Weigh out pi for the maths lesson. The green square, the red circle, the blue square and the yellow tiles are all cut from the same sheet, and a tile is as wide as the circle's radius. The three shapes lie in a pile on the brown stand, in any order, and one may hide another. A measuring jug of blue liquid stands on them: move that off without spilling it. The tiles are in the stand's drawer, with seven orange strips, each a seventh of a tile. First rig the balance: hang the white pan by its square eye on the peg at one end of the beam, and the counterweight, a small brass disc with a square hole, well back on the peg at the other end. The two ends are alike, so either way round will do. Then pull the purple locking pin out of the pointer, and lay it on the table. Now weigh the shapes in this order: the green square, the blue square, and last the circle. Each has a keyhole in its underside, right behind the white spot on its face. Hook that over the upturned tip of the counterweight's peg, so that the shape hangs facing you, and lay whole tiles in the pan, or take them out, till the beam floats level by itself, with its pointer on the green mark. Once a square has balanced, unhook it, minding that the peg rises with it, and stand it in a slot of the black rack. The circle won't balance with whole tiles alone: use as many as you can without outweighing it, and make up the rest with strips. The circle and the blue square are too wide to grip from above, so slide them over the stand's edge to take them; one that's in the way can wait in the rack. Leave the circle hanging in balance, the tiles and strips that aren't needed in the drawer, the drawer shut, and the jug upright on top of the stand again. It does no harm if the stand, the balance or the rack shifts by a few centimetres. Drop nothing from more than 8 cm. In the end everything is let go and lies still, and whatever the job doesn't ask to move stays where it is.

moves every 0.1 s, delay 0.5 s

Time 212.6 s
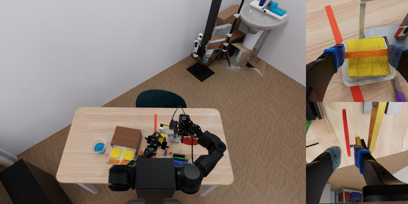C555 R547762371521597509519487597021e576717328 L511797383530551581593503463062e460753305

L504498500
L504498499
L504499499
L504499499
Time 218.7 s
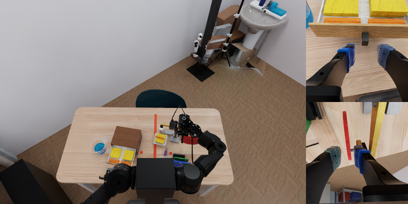C555 R547762371521597509519487597021e576717328 L444795325514550585599499484033e427723260

L501503506
L503505513
L504505518
L504504519
L505503524
L506501531
L507498538502501500500
L508497541
L507496539
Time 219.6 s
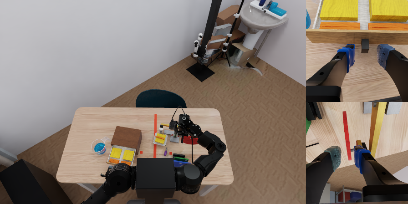C555 R547762371521597509519487597021e576717328 L445797331514551585599499484033e428727262

L506495534
L505496528
L503496518
L503496515
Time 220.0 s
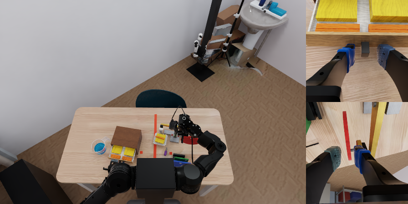C555 R547762371521597509519487597021e576717328 L447798343515552584599499483033e428732267

L503498513
L503498514
L502498512
L502498510
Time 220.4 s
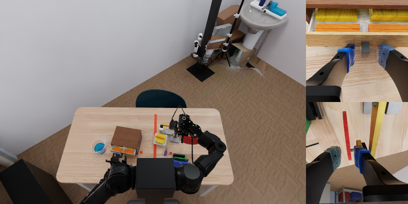C555 R547762371521597509519487597021e576717328 L449798351515551585599499483033e429736271

L502498509
L502498509
L502498509
L501498508
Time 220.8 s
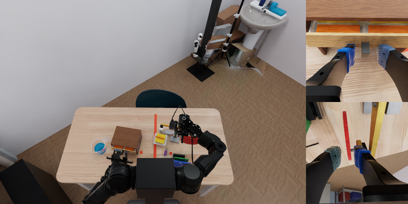C555 R547762371521597509519487597021e576717328 L449798355515551585599499483033e430738274

L501498505
L500498503
L500499501
hold
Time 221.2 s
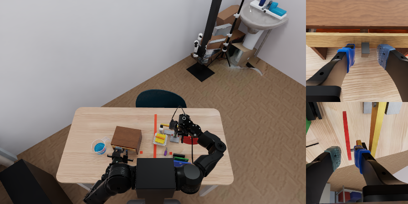C555 R547762371521597509519487597021e576717328 L450798358515551585599499483033e430739275

hold
hold
hold
hold
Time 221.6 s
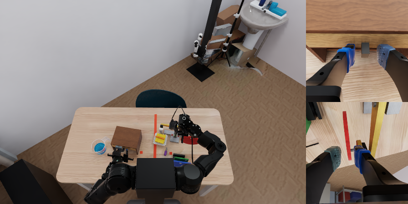C555 R547762371521597509519487597021e576717328 L450798359515550585599499483033e431740276

hold
L500499503
L500499505
L500499504
L500498503
L498496494
L496494485
L494493479
L490499473497499501500
L479505475496496501540
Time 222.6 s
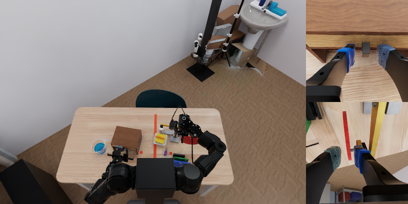C555 R547762371521597509519487597021e576717328 L450798359515551585599499483033e430739275

L468511478495493501540
L462515481494491502540
L476510486495494502530
L476508489496494501517
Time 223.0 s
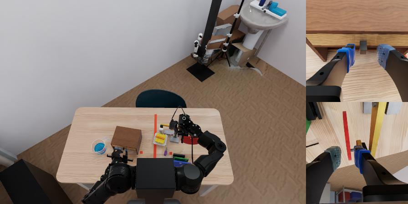C555 R547762371521597509519487597021e576717328 L449794355516548586599498483033e429737273

L469509490496493501506
L460511488495491502500
L460509493496494501500
L460506499497498501500
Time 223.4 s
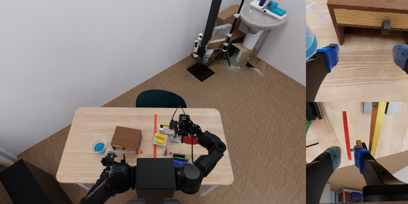C555 R547762371521597509519487597021e576717328 L438797349507552585600499493090e428733270

L460504504498499502500
L472499507
L478498507
L481499507
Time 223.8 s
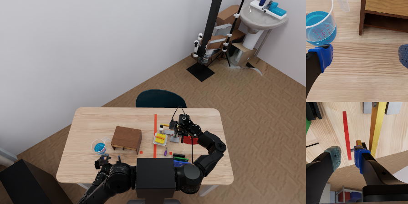C555 R547762371521597509519487597021e576717328 L425801345500556583600497502095e427732270

L479499506
L483499506
L487499505
L489500503
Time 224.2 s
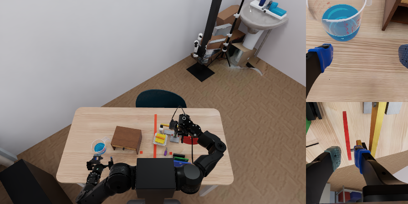C555 R547762371521597509519487597021e576717328 L416802346500557582600498502095e425732273

L490500502
L491500502
L491500503
L491500502
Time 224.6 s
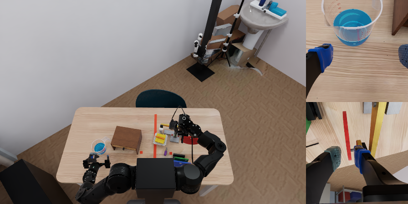C555 R547762371521597509519487597021e576717328 L410802349499557582600498503095e424733276

L494500501
L497500500
hold
L498501498
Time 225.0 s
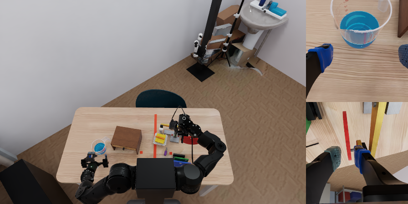C555 R547762371521597509519487597021e576717328 L407802350499557582600498503095e424734278

L498501498
L499501498
L499500499
hold
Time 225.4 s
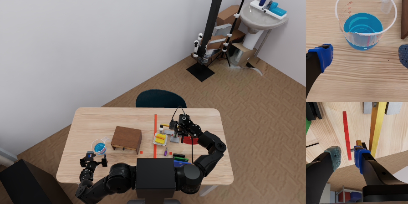C555 R547762371521597509519487597021e576717328 L406801350498556583600498503095e424734279

hold
hold
hold
L501502507499500500500
L502504513
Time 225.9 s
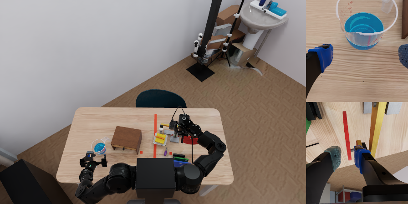C555 R547762371521597509519487597021e576717328 L405801350498557582600499503095e424734279

L502503519500500500500
L504503521499500499500
L503502521
L503501521
L502502518
L503501516
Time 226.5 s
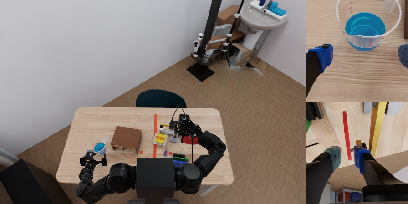C555 R547762371521597509519487597021e576717328 L405803353498559581600500502095e424735282

L503501513
L503500509
L503501508
L503501508
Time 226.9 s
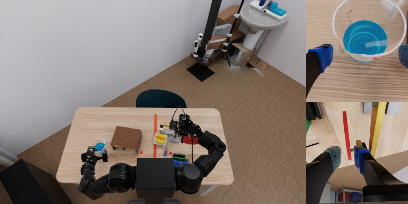C555 R547762371521597509519487597021e576717328 L405804359498560580600500502095e425737287

L503502509
L503501510
L502500508
L502500505
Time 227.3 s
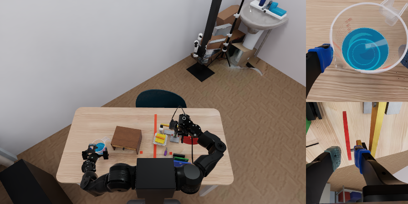C555 R547762371521597509519487597021e576717328 L405804363498559580600500502095e426739290

L502501502
L503501501501500499477
L503500501501500499477
L502500501501500499486
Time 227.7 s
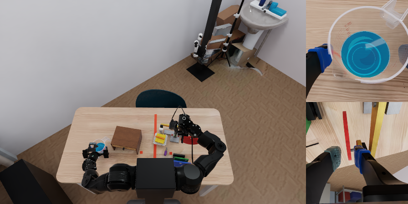C555 R547762371521597509519487597021e576717328 L405805365498559580600500503095e427739292

L502500501501500500486
L502500501501500500486
hold
hold
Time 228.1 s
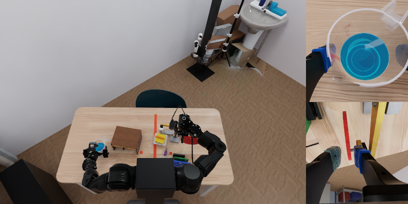C555 R547762371521597509519487597021e576717328 L405805365498559581600499503087e427740293

hold
hold
L500495500
L500488500
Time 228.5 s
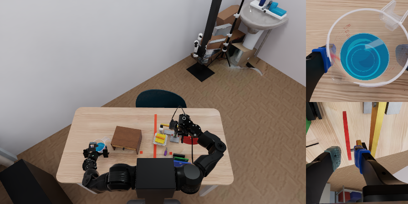C555 R547762371521597509519487597021e576717328 L406805366498559581600499503087e427740293

L499483499
L493480499
L494468504
L496455509
L498447512
L500448512502502502490
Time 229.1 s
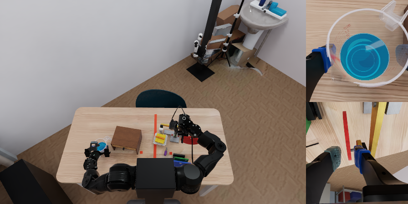C555 R547762371521597509519487597021e576717328 L408802366500559581600498502087e426738290

L510454510501502502490
L519456510
L530469507
L534481504
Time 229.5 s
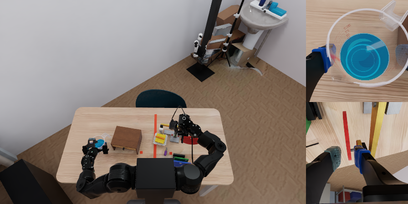C555 R547762371521597509519487597021e576717328 L407788369499559581600497503087e422732285

L530491500
L532493501
L535497500
L535497500
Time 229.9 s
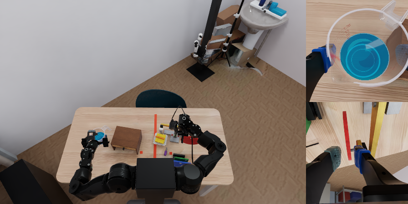C555 R547762371521597509519487597021e576717328 L415772373498558581600499503087e418725283

L534494503
L535493504503500499490
L535493504503500498490
L532492507
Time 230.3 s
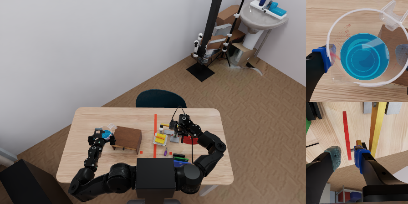C555 R547762371521597509519487597021e576717328 L426772372497560580600500503087e418726282

L528491510
L527490511
L521490510
L513497508
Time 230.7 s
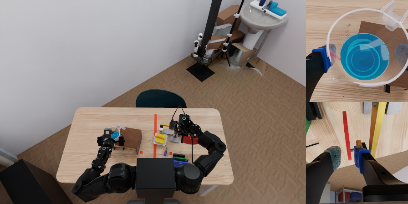C555 R547762371521597509519487597021e576717328 L439772373498560580600499503087e421730283

L507502507e511512502
L503505505e511512500
L502505504
L501504503
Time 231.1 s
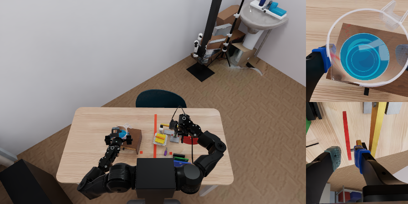C555 R547762371521597509519487597021e576717328 L448771375498560580600499503087e424735286

L500503502
L501503502
L500504502
L500503502
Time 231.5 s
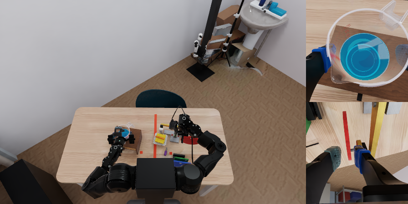C555 R547762371521597509519487597021e576717328 L450774377498559581600498504087e427739287

hold
hold
hold
hold
